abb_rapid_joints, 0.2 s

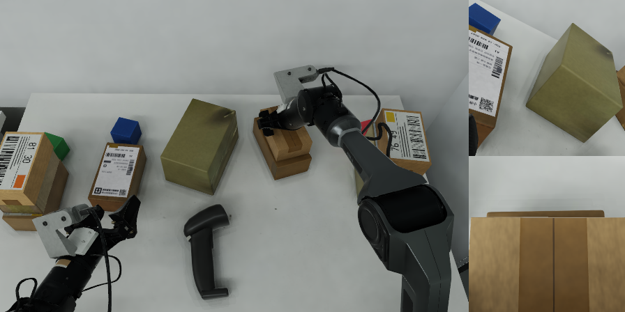R joints 15 127 -104 4 41 -4, 534 -143 85, 48 15 -87, 29 -96 -1, 80. L joints -28 71 -8 -13 -44 -32, 290 188 138, 92 -28 -27, -8 -82 57, 93. Camera -19 -9 779, 55 -3 -83, -1 -100 3
T_ROB_R: MoveAbsJ [15.2,126.7,-103.9,3.8,41.3,-4.1], vmax, fine, tool0;
T_ROB_R: g_MoveTo 79.9;
T_ROB_L: MoveAbsJ [-28.1,71.0,-8.3,-12.9,-44.0,-32.2], vmax, fine, tool0;
T_ROB_L: g_MoveTo 92.9;

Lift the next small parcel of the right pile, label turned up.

T_ROB_R: MoveAbsJ [15.6,125.9,-105.2,3.2,42.8,-3.3], vmax, fine, tool0;
T_ROB_R: g_MoveTo 38.9;
T_ROB_L: MoveAbsJ [-31.2,68.5,-8.5,-14.2,-46.0,-43.0], vmax, fine, tool0;
T_ROB_L: g_MoveTo 93.8;
